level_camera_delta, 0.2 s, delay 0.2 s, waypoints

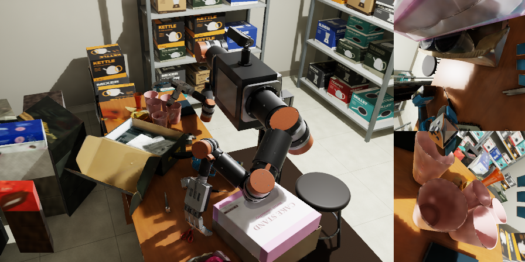R -191 1131 1998, -50 84 -20, 36 0 -93, 141, tips -101 -34 149, -164 -200 127, -135 -219 125, -105 -237 123. L 44 1177 1181, 66 53 53, 9 65 -76, 144, tips -105 36 147, -157 205 127, -125 219 128, -95 235 126. Camera 1305, 0 56 83, 100 0 0

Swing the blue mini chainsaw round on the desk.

Rt500500500m500500500 L503510501500500501501t500500500i500500500m501498501r500499500
